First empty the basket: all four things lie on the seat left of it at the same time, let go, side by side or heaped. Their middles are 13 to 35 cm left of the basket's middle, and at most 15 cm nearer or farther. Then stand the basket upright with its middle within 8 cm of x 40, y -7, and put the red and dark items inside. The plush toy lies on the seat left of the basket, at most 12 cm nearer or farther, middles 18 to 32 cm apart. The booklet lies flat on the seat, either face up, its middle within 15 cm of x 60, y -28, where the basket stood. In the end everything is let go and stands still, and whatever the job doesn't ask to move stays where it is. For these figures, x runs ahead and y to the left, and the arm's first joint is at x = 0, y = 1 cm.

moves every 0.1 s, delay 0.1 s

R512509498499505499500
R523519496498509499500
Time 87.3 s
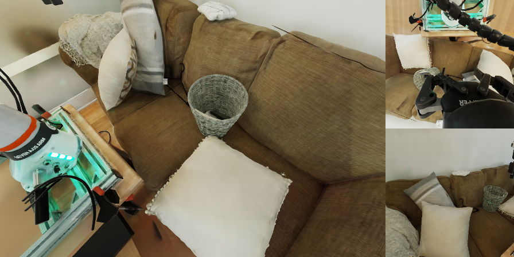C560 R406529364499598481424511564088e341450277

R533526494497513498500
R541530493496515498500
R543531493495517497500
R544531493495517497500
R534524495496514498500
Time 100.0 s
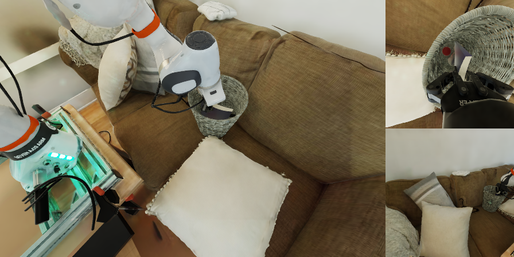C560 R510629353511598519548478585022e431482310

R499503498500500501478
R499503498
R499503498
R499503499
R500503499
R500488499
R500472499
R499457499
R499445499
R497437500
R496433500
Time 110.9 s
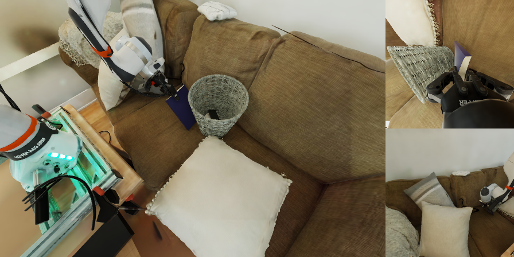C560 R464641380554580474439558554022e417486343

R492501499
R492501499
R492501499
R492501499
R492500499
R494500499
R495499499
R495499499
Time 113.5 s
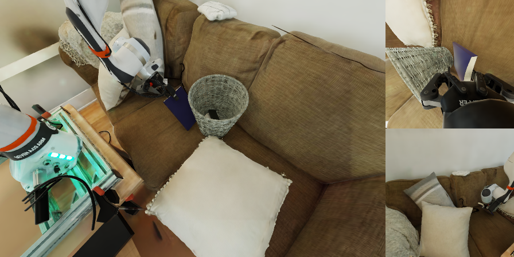C560 R461642380553581476438556554064e416485343

R503499500499500499520
R503499500499500499511
R503499500
R503499500
R503499500
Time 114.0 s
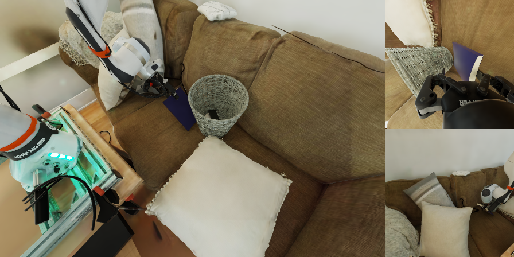C560 R461642380553581476438556554088e416485343

R503499500
R502500501
hold
hold
hold
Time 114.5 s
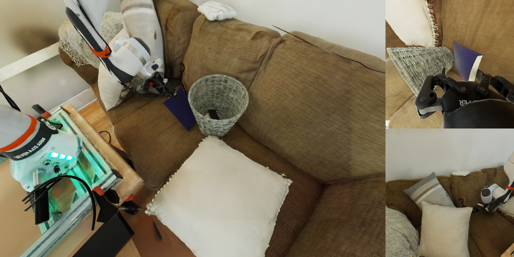C560 R462641379554581476438557554088e416485343

R494510507
R487520512
R481532517
R478542520
R478550520
R480553519501501501500
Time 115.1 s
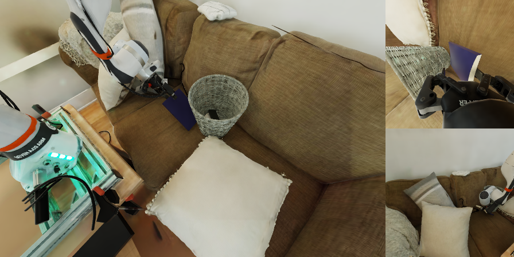C560 R457647383554581476438558553088e416489347

R485554516503502503500
R489550513504502504500
R494541510504501503500
R496536509505501504500
R497532508505500504500
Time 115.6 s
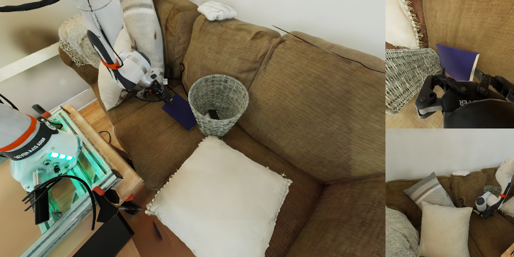C560 R451661387552582477437555554088e417501353

R497529508505500504500
R498524506504500504500
R499523504504501504500
R499521503504501504500
R499521502504500504500
